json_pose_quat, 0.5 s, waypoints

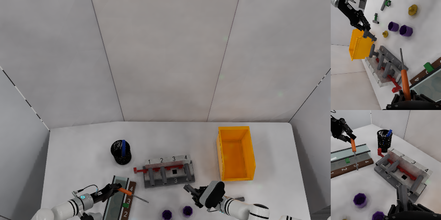R 349 -72 132, 43 47 -77, 78 -63 4, 18. L 379 236 132, 47 -64 -61, -38 47 -80, 15. Camera 56 58 1359, 48 -2 -88, -3 -100 0
{"right": {"position": [0.349, -0.072, 0.132], "rotation": [0.127, -0.846, -0.411, -0.315], "gripper": 0.018}, "left": {"position": [0.379, 0.236, 0.132], "rotation": [0.132, -0.288, 0.849, -0.424], "gripper": 0.015}}

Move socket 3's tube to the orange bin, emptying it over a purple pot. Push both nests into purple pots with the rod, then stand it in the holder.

{"right": {"position": [0.375, -0.117, 0.174], "rotation": [0.091, -0.864, -0.370, -0.329], "gripper": 0.000}, "left": {"position": [0.366, 0.266, 0.129], "rotation": [0.147, -0.297, 0.838, -0.433], "gripper": 0.000}}
